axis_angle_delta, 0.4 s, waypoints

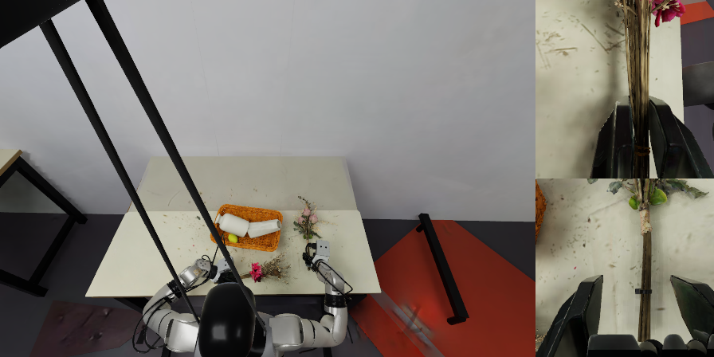R 290 -273 66, 67 14 -73, -5 -97 -23, 51. L 213 25 25, -6 -80 -60, -96 -12 25, 10. Camera -95 -66 1014, 64 -3 -76, -2 -100 2

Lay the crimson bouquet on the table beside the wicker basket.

right position: -0.2 -0.5 -0.1; rotation: -0.57 0.35 -0.74 1.2; gripper: 5.2
left position: 0.3 0.0 0.2; rotation: -0.74 -0.40 0.54 0.7; gripper: 0.0
